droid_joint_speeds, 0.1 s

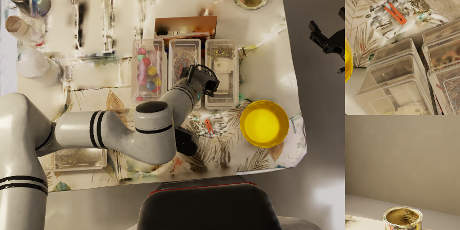R joints -10 120 -56 -105 -103 -61 118, 419 -321 212, 92 27 -29, 29 -96 1, 64. L joints -69 -103 135 104 144 82 -68, 361 -50 146, 48 -30 -83, 50 86 -2, 4. Camera 147 -17 866, 17 7 -98, -10 -99 -9

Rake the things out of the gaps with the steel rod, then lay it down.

[0.00, 0.00, 0.00, 0.00, 0.00, 0.00, 0.00, 0.00, 0.06, 0.02, 0.04, 0.24, 0.02, 0.08, -0.07, 1.00]
